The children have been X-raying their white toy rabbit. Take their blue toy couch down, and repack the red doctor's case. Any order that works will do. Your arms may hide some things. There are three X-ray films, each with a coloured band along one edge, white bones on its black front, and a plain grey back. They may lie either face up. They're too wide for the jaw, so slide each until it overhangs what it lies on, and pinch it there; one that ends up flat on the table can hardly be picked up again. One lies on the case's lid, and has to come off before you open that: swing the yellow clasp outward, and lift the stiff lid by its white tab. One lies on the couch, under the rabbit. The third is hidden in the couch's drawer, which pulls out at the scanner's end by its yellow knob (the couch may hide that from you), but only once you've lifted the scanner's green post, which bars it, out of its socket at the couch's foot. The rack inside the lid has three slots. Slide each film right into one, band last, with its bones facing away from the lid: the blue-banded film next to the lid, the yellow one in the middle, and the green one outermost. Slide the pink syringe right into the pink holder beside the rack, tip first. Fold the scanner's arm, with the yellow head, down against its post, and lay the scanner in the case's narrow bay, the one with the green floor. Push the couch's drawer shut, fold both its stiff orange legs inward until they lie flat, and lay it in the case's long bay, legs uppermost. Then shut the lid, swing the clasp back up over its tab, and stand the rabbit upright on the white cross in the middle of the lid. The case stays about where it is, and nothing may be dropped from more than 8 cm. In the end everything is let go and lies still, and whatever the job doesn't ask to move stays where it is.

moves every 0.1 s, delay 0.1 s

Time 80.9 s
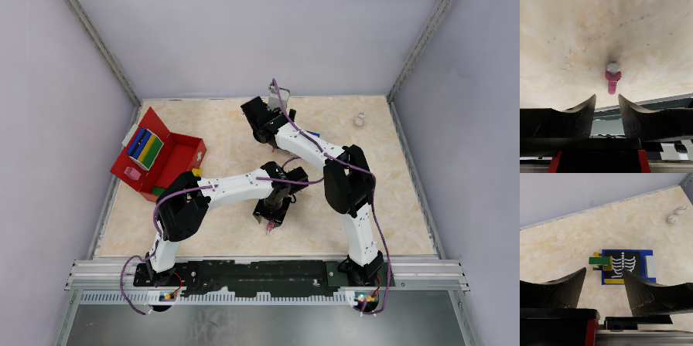C562 R513682399530550582594500466075 L504711316498600504592503461044

R505495520504501503500 L510510507509499493500
R508503522503501502500 L508509505507500494500
R508504519 L507504503506500495500
R507505514 L506501502505500496500
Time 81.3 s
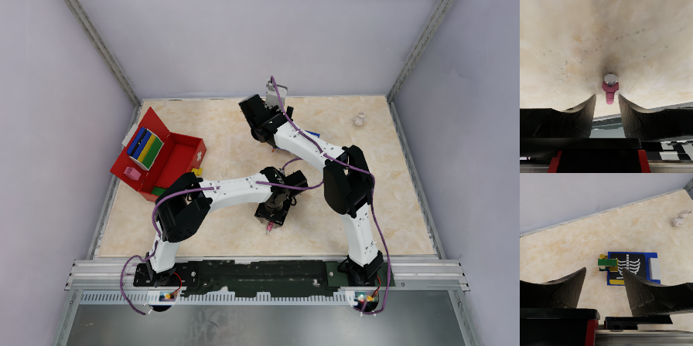C562 R511680402527548584594504467075 L506716318502600509592501462044

R507510507499501499500 L504500502503500498500
R507515503497501498500 L502501501500500499500
R507515502497501497500 L502501501
R507515502497501497500 L502501501
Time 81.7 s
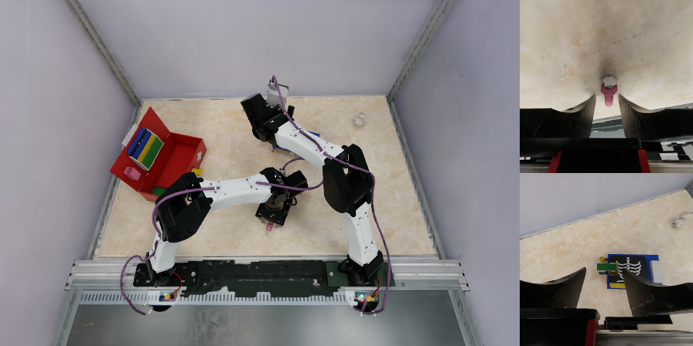C562 R512681403527547584594504467075 L506716318503599510592501462044

R507512502497501498500 L503500500
R507510503498501498500 L503500500
R507508503 L503501500
R507508503 L502501500
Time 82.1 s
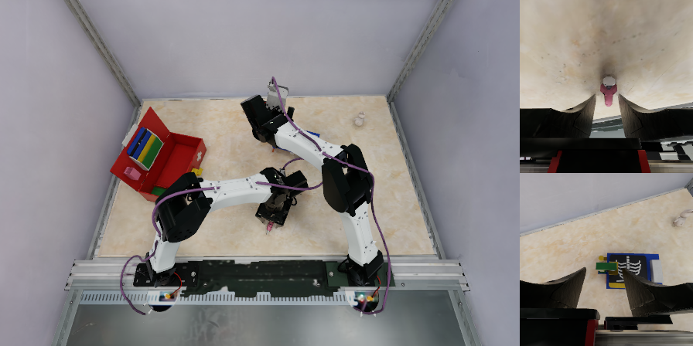C562 R512682403527548583594503467075 L506716318504599509592500462044

R507508503 L502501500
R506508503 L502501500
R506507503 L502501500
R506507504 L502501500
R506507504 L502501500
R506507504 L502501500
R506507504 L502501500
R506507504 L502501500
R506506503 L502500500
R505504503
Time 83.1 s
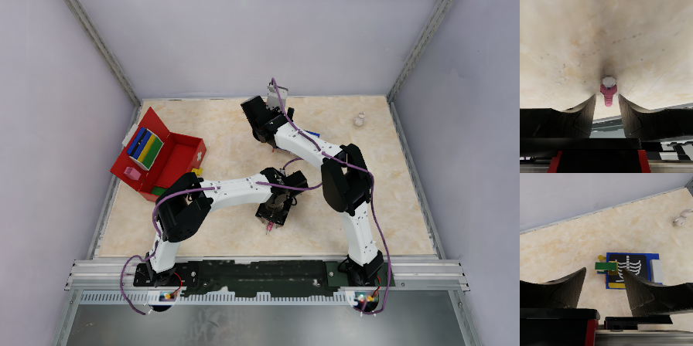C562 R513683403528549583594502467075 L506716318503600509592500462044

R504500502
hold
L502500501
hold
R502500499499500500460 L502500501501500500460
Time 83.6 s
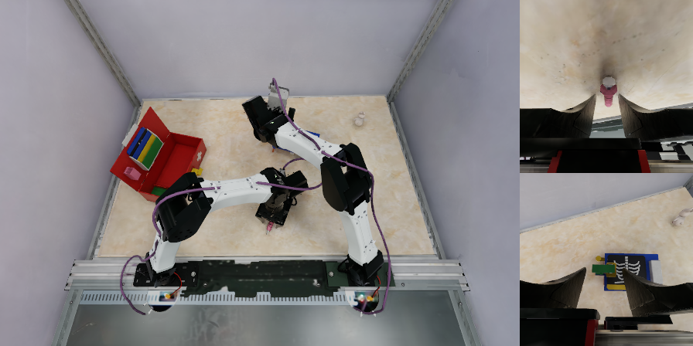C562 R514684403529549582594501466075 L506716318503600509592500462044

R503501498498500499460 L503500501501500499460
R503501498498500499460 L503499501501500499468
R502501498498500499463 L502499501501500500486
R502501498498500499463 L502500501501500500486
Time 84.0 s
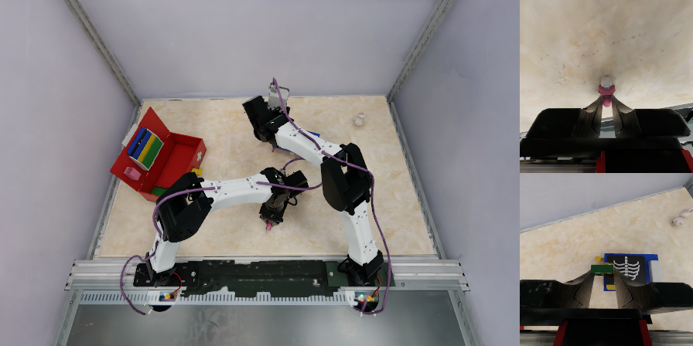C562 R514684403529549582594501466038 L507716318504600509592500462015

R502501498498500499463 L502500501501500500485
R502500498 L498481500501500499490
R502501498 L495462498502500498490
R501490498500498501490 L478456491501500500490
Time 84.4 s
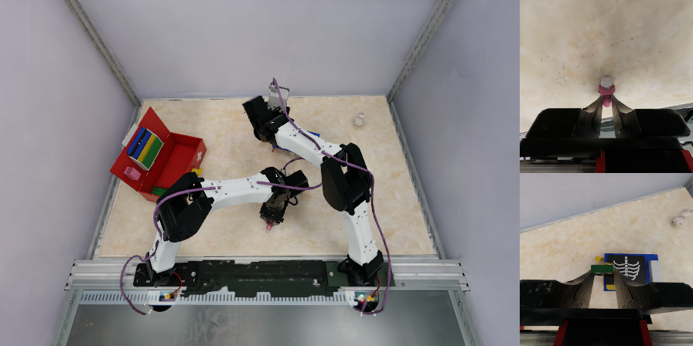C562 R514684403529549582594501466038 L507716318504599509592500462015

R500480498503495502490 L460454484500501501490
R499480497503491502490 L445452490508500501490
R498480496503488503490 L432456497515500502490
R497480496502484502490 L430459512526498501490
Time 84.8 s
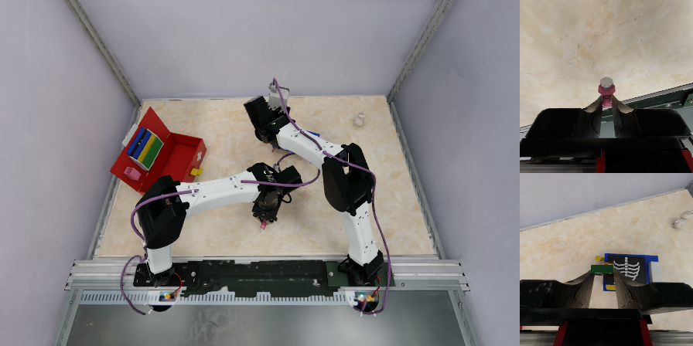C562 R514684403526549583595501470038 L500704315506599513592499461015

R496480496503482502490 L433460527534496499490
R495480495503479501490 L434460534539494500490
R493480495504477502490 L436460539542492502490
R492480495504474502490 L434461539542489505490
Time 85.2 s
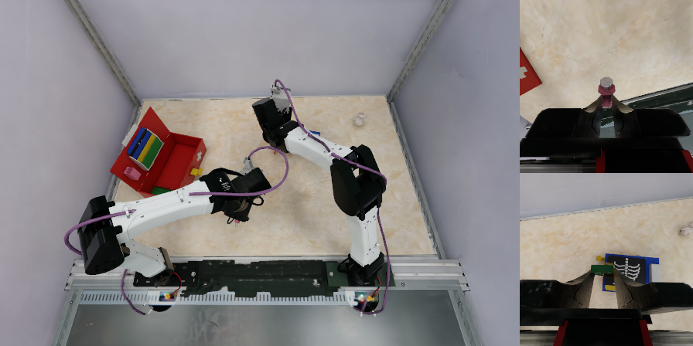C562 R515684402513550586599501484038 L480691319508592539593507465015

R490479495504473502490 L432461539542486507490
R488479494504471502490 L429460537541482509490
R486479493504471503490 L428459536540480510490
R486479492505470503490 L427458534538477512490
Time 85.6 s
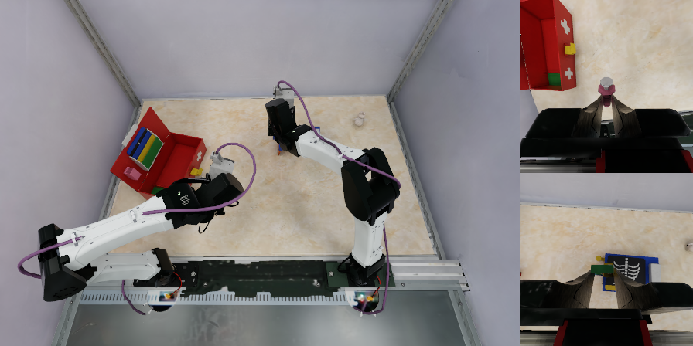C562 R516684401496550586600500505038 L462680327500572570596519480015

R485479491505469503490 L426458532536474513490
R484479490505469503490 L426457530533471513490
R484479489505469503490 L426458527531470513490
R484479488505468503490 L426460525529469512490
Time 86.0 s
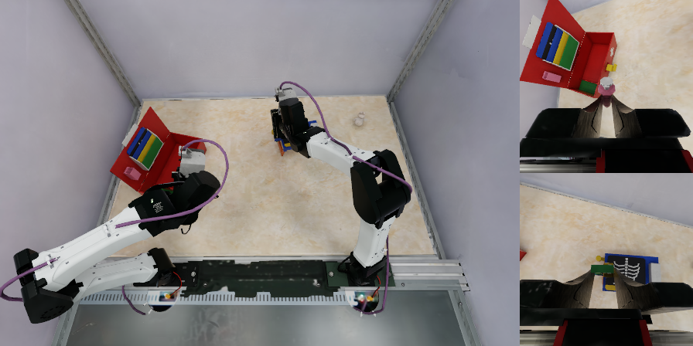C562 R516684399476551583596500528038 L443668336477547585595529510015

R484479486505468504490 L427461522526470512490
R485482484503468503490 L428464522524471511490
R486484481502468503490 L430465522521473510490
R486477483504468503490 L434475526517479509490
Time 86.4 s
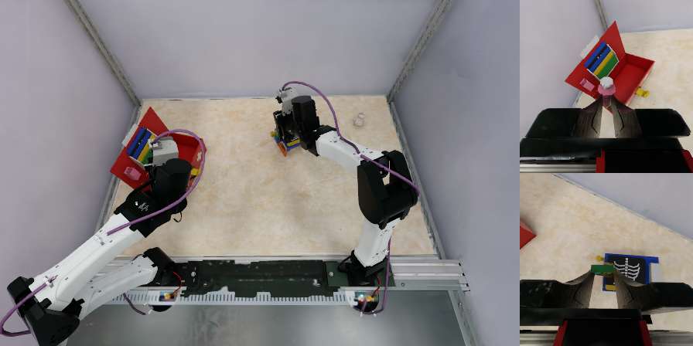C562 R516684398457551575587500549038 L421659343449524582584532543015

R485470485505467504490 L439482530513485508490
R486478485503468503490 L449494527510491507490
R487485486501468503490 L458502524508496506490
R486485488502470503490 L475512513507500505490
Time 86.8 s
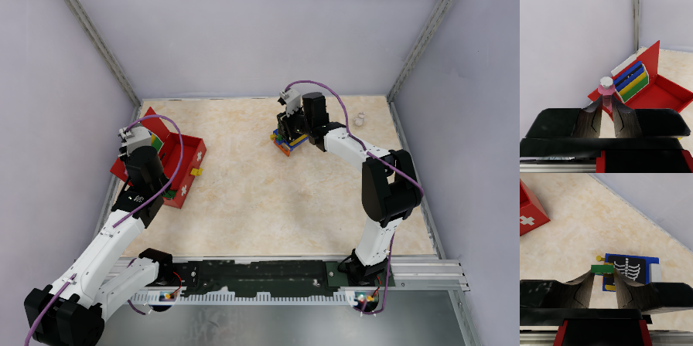C562 R517684396441551562573501569038 L400656350430512570570533564015

R486486490503471504490 L487516505507502503490
R486487489503474505490 L497508501508503501490
R487487488502475505490 L500501501507502500490
R487488488501477505490 L499495500506501500490
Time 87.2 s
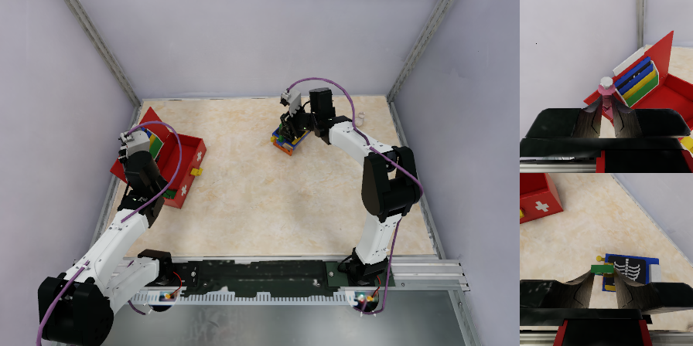C562 R517684395429551549557501582038 L395662352430510571569535564015

R488488488501477504490 L498496499505500500490
R488488488501482504490 L498493499504500500490
R488488488500486504490 L498489499505500500490
R488488489500490504490 L498490499505499500490
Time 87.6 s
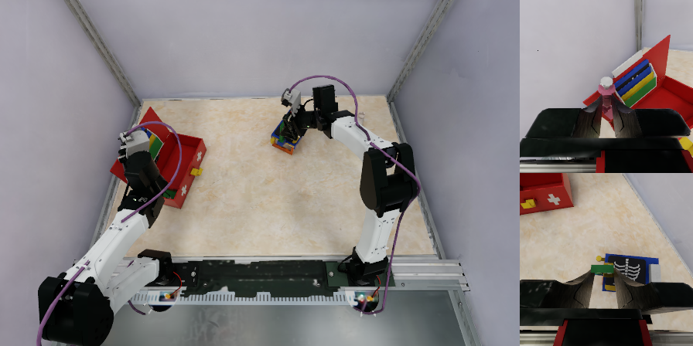C562 R517684395423550539545500589038 L395662352430509571569534564015

R489488491500492505490 L498490499505499500490
R491493493500495504490 L498490499505499500490
R493498494499497502490 L498490499505499500490
R493498494499497502490 L498490499505499500490
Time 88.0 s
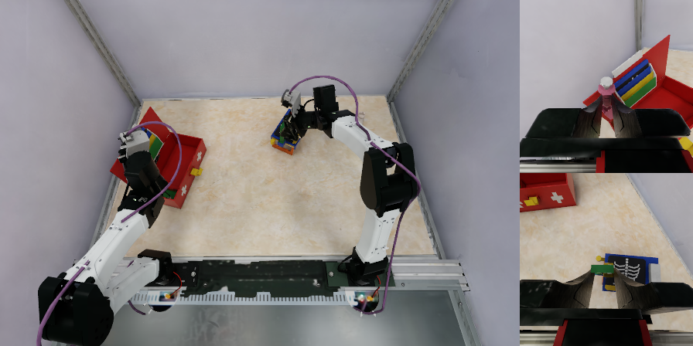C562 R517684394422550537543500590038 L395662352430509571570534564015

R493498494499497503490 L498490499505500500490
R494498495499497503490 L498491499504500500490
R494498495499497502490 L498494499
R493498494499497503490 L499497499
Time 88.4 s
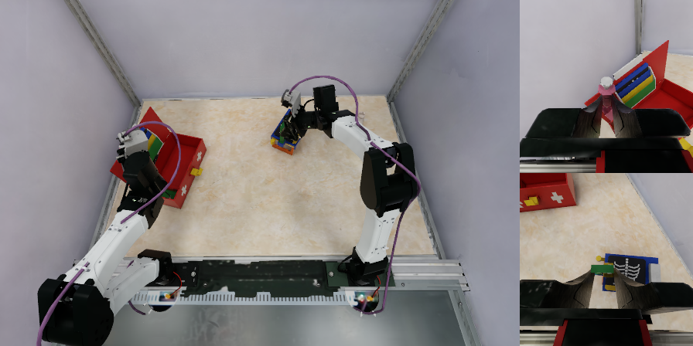C562 R517684394422550537543500590038 L395660352430507571569532565015

R493498494499497503490 L499498499
R493498494499497503490
R493498494499497503490
R493498494499497502490
R493498494499497502490
R494498494499497503490
R494498495499497503490
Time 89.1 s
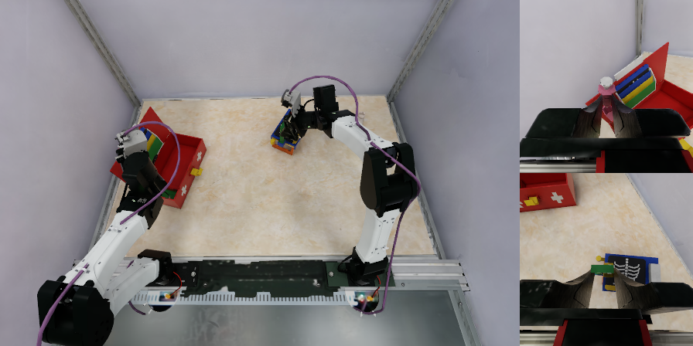C562 R517684394422550537543500590038 L395659352430506571569531565015

R494498495499497503490
R493498494499497503490
R493498494499497502490
R493498494499497502490
R493498494499497503490
R494498494499497503490
R494498494499497502490
R493498494499497502490
R493498494499497503490
R494498495499497503490
R494498495499497502490
R493498494499497502490
R493498494499497503490
R494498494499497503490
R494498494499497502490
R493498494499497502490
R493498494499497502490
R494498495499497503490
R494498495499497503490 L500511498499500500490
R494498495499497502490 L500522495497500501490
R493498494499497502490 L498522492499500501490
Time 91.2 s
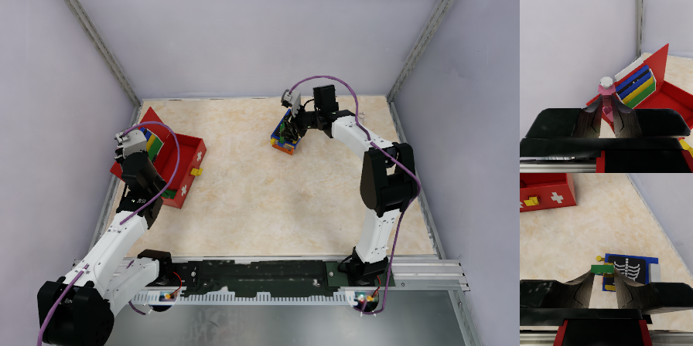C562 R517684394422550537543500590038 L395659352430506571569531565015

R493498494499497502490 L496519490500500501490
R494498494499497503490 L493508491
R494498494499497503490 L492502492503500500490
R494498495499497502490 L491503493
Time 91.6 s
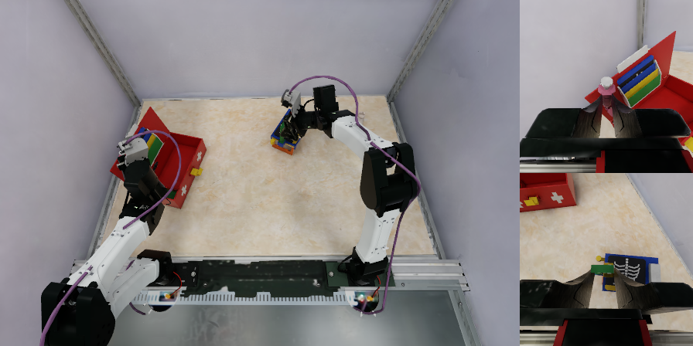C562 R517684394422550537543500590038 L393664349430505571569531565015

R493498494499497502490 L491508492
R493498494499497502490 L495510495
R494498494499497502490 L499509498
R494498495499497502490 L505515502496503500490
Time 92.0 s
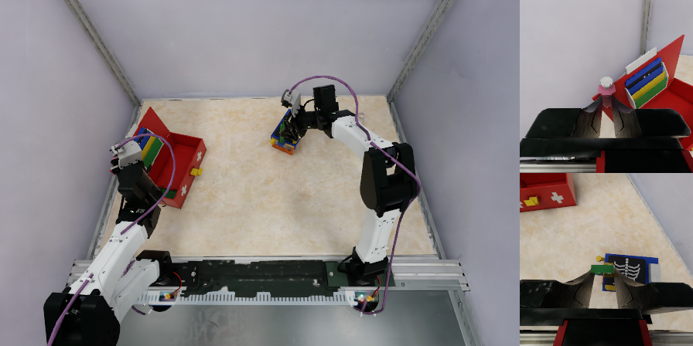C562 R517684394422550537543500590038 L390663347429504570568529567015

R494497495499497503490 L508522504494503500490
R494498494499497502490 L509522504495501499490
R494498494499497502490 L510519504497499498490
R493498494499497502490 L512506506501499497490
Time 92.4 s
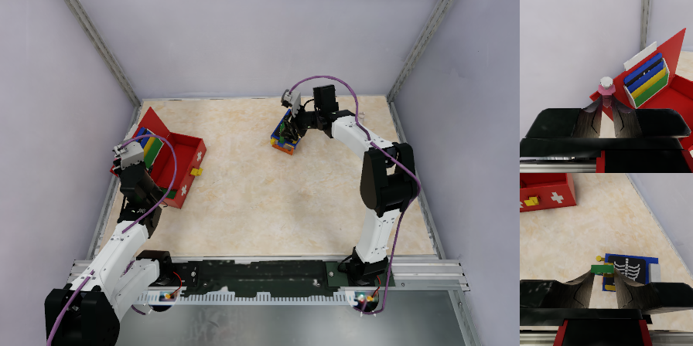C562 R517684394422550537543500590038 L391666348429505570568531567015

R494498495499497502490 L516501510503501496490
R494498495499497502490 L518500512503503496490
R494498495499497502490 L520499514504504495490
R494497495499497502490 L519499514505505495490
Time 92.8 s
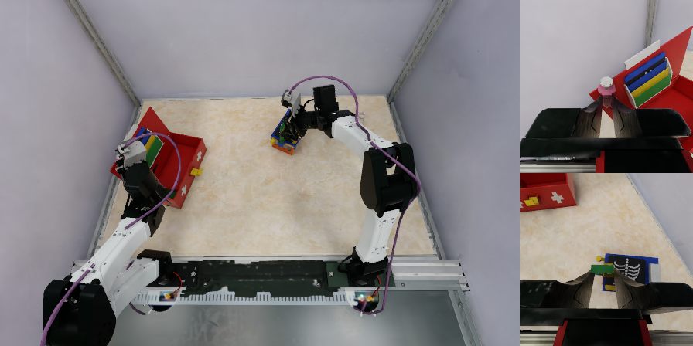C562 R517684394422550537543500590038 L391666347425505566564532570016

R494497495499497502490 L518499514505506495490
R494498495499497502490 L513499512509507488490
R494498495499497502490 L509500509513508482490
R494498495499497502490 L507502507515508477490
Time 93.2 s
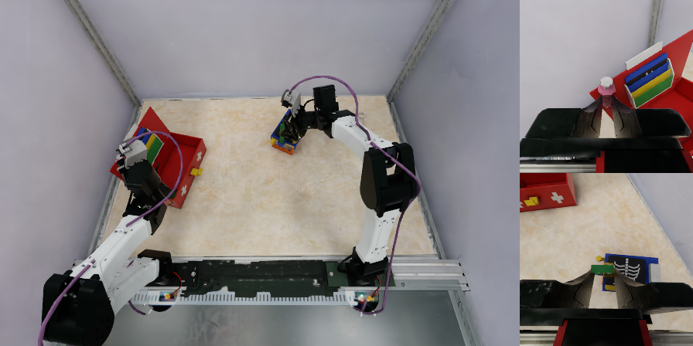C562 R517684394422550537543500590038 L391666347423505564562529573016

R494498495499497502490 L506505507516508475490
R494498495499497502490 L506515505512507477490
R495498495499497502490 L506526503508506479490
R495498495499497502490 L509525504503506485490
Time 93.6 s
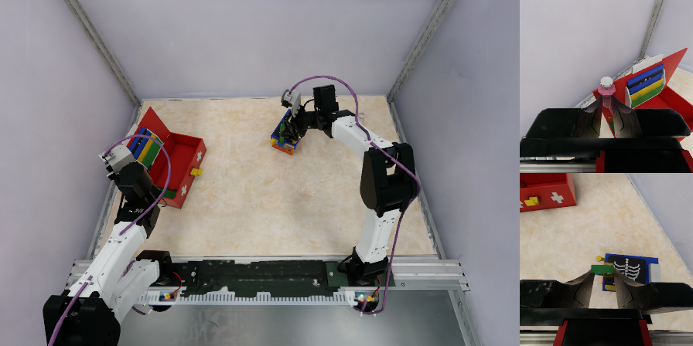C562 R517684394422550537542500591038 L390666345425508565566506575016

R495498496500498502490 L510524505500506489490
R496498496 L511520509498507493490
R496498496 L512515512497507495490
R496498496 L512514512497507496490
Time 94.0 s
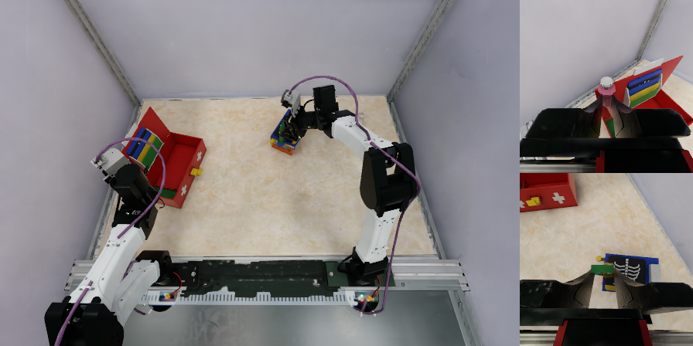C562 R517684394421550536542500591038 L389666345425509565565497576016

R496498496 L512514511497507496490
R496498496 L511513511498507496490
R496498497 L511513510497507496490
R497498497 L511513510497507496490
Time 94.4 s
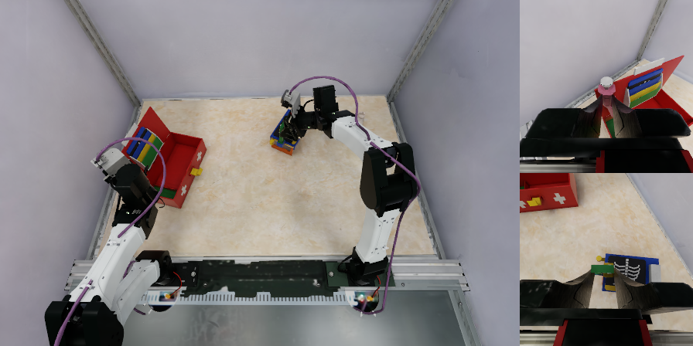C562 R517684394421549536541500591038 L389666345425509565565497576016

R498498497 L512513511498507496490
R498498497 L512513510498507496490
R498498497 L511513510497507496490
R498498498 L511513510497507496490
R498498498 L511513510497507496490
R498498498 L512513510497507496490
R498498498 L512513510497507496490
R498498498 L511513510497507496490
R498498498 L511513510497507496490
R498498498 L511513510497507496490
R498498498 L513509514497509495490
R499498498 L515505517496511494490
R499498498 L511499514497509495490
R500498499 L508492512498508496490
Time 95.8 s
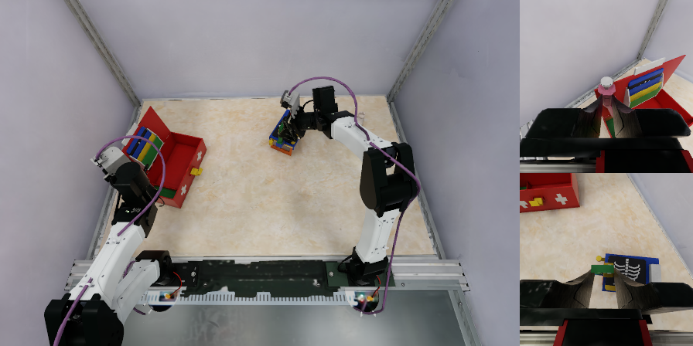C562 R516684393420549535541500591038 L389666346425511565565499576016

R501498499 L505482507502506498490
R501498499 L503472504504505499490
R501498499 L506471508503505503490
R501498499 L507470512501505508490
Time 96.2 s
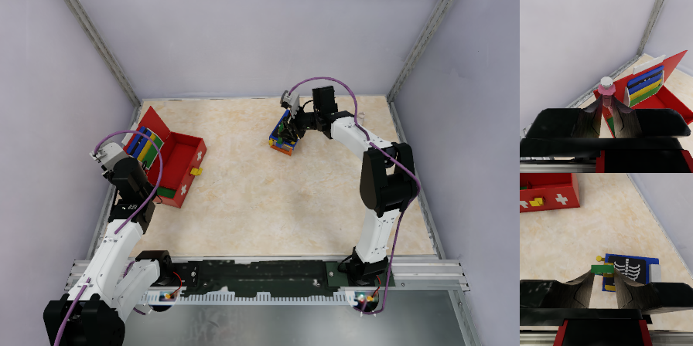C562 R516684393420549535540500591038 L389665347427515566567501574016

R501498499 L510485513494507513490
R501498499 L513501512488507517490
R501498499 L513504509486507519490
R501498500 L511504507487506520490
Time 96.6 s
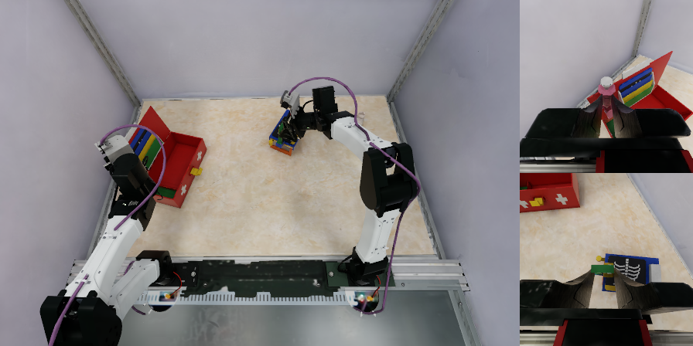C562 R516684393420549535540500591038 L392662351431512572572511568016

R501498500 L506502503490504517490
R501498500 L503500501493502514490
R501498500 L501499499495500509490
L500500497497499506490
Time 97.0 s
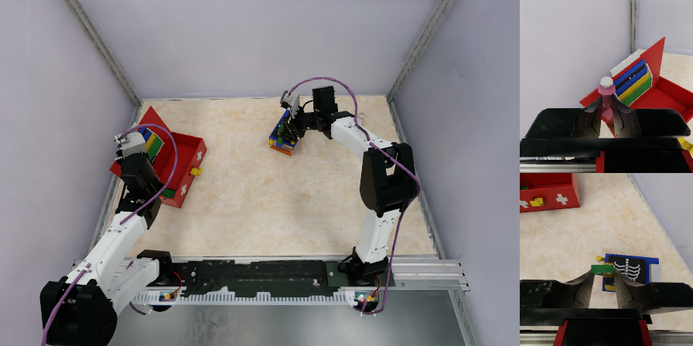C562 R516684393420549535540500591038 L395663354435510575574528561016

R501498500 L495494493500496504490
R501498500 L491488490502494503490
L491488490503494503490
L492489491503494502490
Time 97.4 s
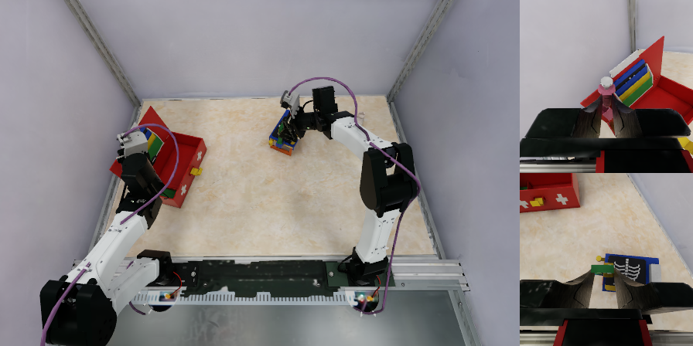C562 R516684393420549535540500591038 L395662354435509575574531560016

L494491492502495502490
L494494493502495502490
R500498500 L495494494501495502490
R500498501 L495494494502495502490
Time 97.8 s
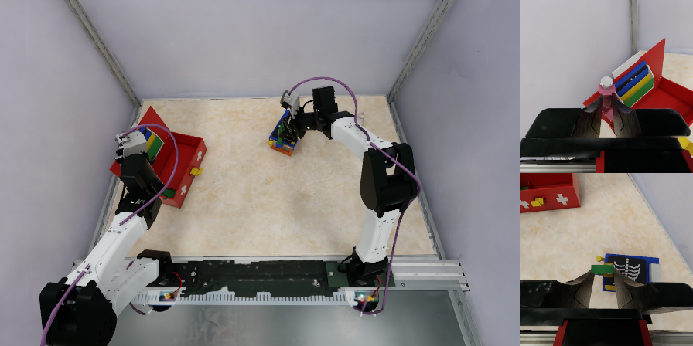C562 R516684393420549535541501591038 L395661353434507575573531561016

R500498501 L495495494501496501490
R500498501 L496495494501496501490
R500498502 L496496494501496501490
R500498502 L496496495501496501490
